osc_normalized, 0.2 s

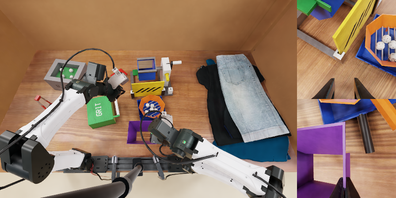R 128 -85 113, 37 33 -87, -5 -93 -37, 2. L 326 81 179, 41 -49 -77, -79 -61 -3, 22. Camera -48 -50 805, 46 0 -89, 0 -100 0

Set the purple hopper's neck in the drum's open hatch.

[0.089, -0.089, 0.048, -0.023, -0.004, 0.001, 1.00, -0.034, 0.007, -0.019, 0.003, 0.007, 0.101, 0.53]
